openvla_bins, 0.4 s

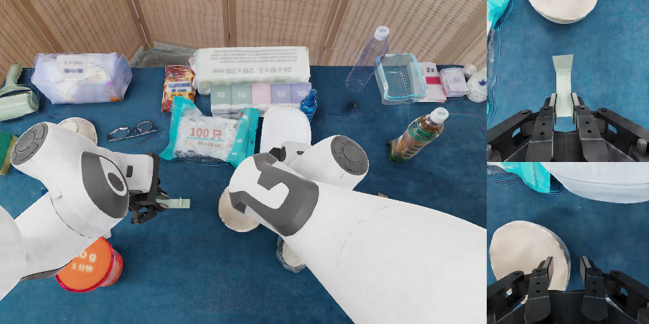R 52 102 786, -33 34 88, 94 12 31, 34. L -185 88 744, 34 35 88, 0 93 -37, 16. Camera 819, 1 -37 -93

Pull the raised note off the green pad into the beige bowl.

122 111 86 126 112 129 102 128 128 128 128 128 128 1
